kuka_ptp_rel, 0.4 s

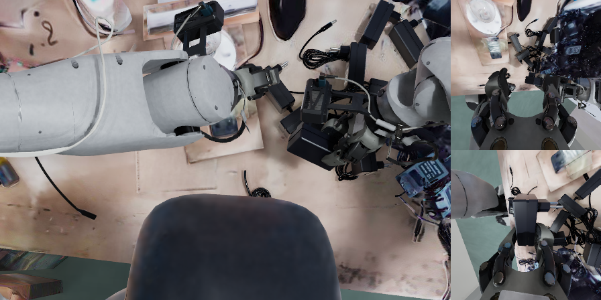R joints 41 -56 -63 -95 22 -50 32, 342 -150 193, -32 50 -80, 89 -13 -44, 34. L joints -47 -69 35 -111 -117 35 11, 414 -12 300, 35 -33 -88, 27 -86 43, 68. Camera 142 0 1280, 17 2 -99, 10 -100 0

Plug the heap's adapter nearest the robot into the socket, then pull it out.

R: PTP_REL {A1 -3.36, A2 -1.69, A3 0.19, A4 4.82, A5 19.98, A6 0.74, A7 5.91}
R: GRIP(0.0)
L: PTP_REL {A1 -0.37, A2 -0.23, A3 0.32, A4 0.01, A5 -0.08, A6 -0.18, A7 -0.12}
L: GRIP(68.4)
